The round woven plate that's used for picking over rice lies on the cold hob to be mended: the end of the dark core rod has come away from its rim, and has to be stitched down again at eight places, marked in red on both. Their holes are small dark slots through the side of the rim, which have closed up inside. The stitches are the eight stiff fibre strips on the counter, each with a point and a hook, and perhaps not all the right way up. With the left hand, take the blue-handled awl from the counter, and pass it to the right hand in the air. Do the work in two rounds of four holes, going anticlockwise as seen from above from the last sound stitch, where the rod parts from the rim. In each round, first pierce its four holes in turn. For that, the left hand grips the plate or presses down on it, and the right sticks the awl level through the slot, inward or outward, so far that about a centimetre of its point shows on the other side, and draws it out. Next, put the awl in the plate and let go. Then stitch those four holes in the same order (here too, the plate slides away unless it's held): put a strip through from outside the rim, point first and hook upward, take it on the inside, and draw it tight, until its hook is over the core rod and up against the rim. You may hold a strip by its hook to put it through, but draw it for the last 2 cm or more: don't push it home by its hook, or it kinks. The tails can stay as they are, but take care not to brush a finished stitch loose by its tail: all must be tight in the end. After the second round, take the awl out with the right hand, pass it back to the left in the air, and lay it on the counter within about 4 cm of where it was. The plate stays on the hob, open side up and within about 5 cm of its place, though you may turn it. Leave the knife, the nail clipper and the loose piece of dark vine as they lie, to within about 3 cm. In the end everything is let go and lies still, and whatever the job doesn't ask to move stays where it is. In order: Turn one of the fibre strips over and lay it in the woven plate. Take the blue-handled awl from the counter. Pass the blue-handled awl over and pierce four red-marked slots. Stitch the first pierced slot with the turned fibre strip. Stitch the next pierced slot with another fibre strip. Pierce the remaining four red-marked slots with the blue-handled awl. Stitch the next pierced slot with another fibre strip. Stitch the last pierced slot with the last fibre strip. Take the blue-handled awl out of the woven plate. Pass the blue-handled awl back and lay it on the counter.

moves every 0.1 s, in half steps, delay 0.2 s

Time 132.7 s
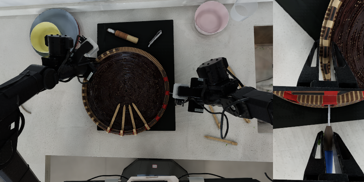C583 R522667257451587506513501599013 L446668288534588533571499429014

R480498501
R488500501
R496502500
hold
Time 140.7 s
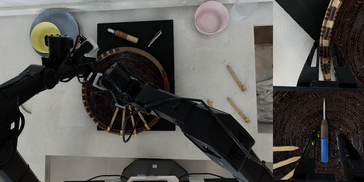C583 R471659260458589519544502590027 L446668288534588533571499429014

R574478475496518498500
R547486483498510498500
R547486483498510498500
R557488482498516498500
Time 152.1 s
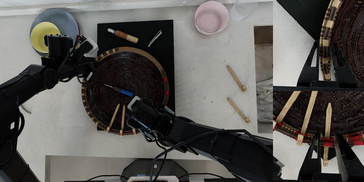C583 R496660239479596516563501577021 L445668288533588533571500429014

hold
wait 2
R502522502
R504544502500502500500
R506542500
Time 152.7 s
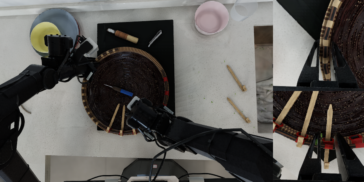C583 R496662240478596517563501578021 L445668288533588533571500429014

R504526496
R500508498498500500478
R500502500500500500478
R500500500500500500490
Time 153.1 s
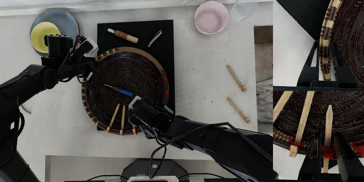C583 R497667240480597516564500577009 L445668288533588533571500429014

R500500500500500500493
R500498500500500500493
R500498500500500500493
R491498507
R481498515
R477500520
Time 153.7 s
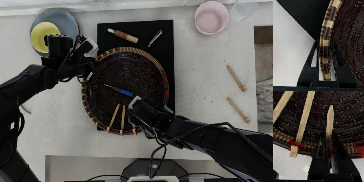C583 R496667240480597516564501577007 L445668288533588533571500429014

R475502520
R477500520
R477500520
R475500520
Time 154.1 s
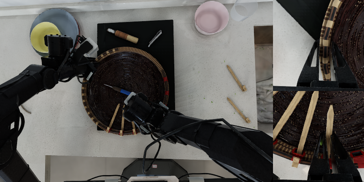C583 R492667243480597516564500577007 L445668288533588533571500430014

R474500522
R479500517
R483500515
R483498515
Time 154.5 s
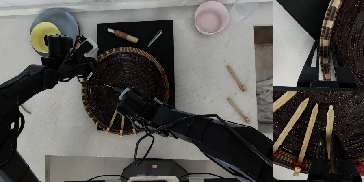C583 R489667246482597515563500577007 L445668288533588533571500430014

R483496515504502506493
R485496513504502506514
R487496511504502506511
R487496511504502504508
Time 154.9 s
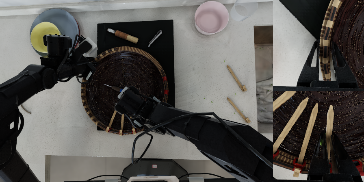C583 R489668246482597515563500577009 L445668288533588533571500430014

hold
hold
hold
R502480498
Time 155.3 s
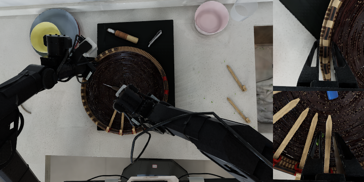C583 R486667248479596517564500577017 L445668288533588533571500430014

R502462498
R533442486498494496509
R564428476496488494509
R578446469497486492505
